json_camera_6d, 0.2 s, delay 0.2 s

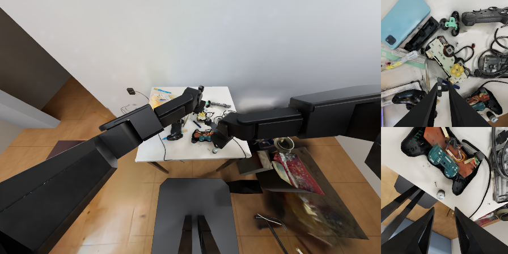R 140 82 524, 0 57 82, 75 -55 38, 40. L 32 -95 626, 13 25 96, 91 35 -22, 21. Base. Camera 582, -1 -50 -87
{"right": {"position": [0.140, 0.082, 0.524], "rotation": [-0.664, -0.613, 0.427, 0.747, -0.547, 0.377], "gripper": 0.040}, "left": {"position": [0.032, -0.095, 0.626], "rotation": [0.388, -0.904, 0.181, 0.912, 0.348, -0.218], "gripper": 0.021}, "base": [0.000, 0.000, 0.000]}

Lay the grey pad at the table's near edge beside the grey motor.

{"right": {"position": [0.161, 0.049, 0.526], "rotation": [-0.790, -0.541, 0.287, 0.609, -0.643, 0.464], "gripper": 0.040}, "left": {"position": [0.003, -0.055, 0.597], "rotation": [0.444, -0.881, 0.161, 0.882, 0.399, -0.250], "gripper": 0.017}, "base": [0.000, 0.000, 0.000]}
